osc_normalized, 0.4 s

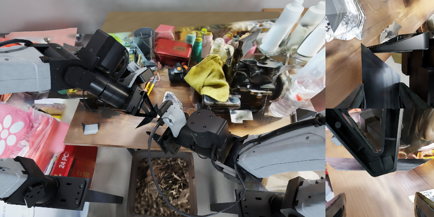R 193 19 73, 46 80 -39, 87 -50 0, 71. L 206 41 121, -5 -67 -74, -39 -67 63, 36. Camera -14 -29 515, 51 7 -86, 7 -100 -4

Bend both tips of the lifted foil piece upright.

[0.002, 0.001, -0.004, 0.000, 0.000, 0.000, -0.47, -0.001, 0.003, 0.000, 0.001, 0.002, 0.000, 0.35]
